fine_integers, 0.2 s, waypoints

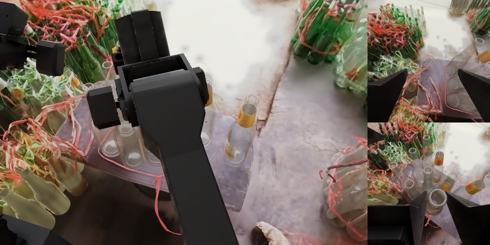R 294 -32 296, 57 38 -73, 55 -83 0, 26. L 357 233 282, 76 0 -65, 2 -100 1, 86. Camera -13 -195 696, 55 16 -82, 29 -96 0
29420,-3245,29622,-26184,-7904,-10390,2596,35737,23294,28172,28510,327,13086,8584

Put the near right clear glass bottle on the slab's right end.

30150,-9750,28699,-27284,-5669,-10815,0,35735,23294,28168,28512,321,13087,8600
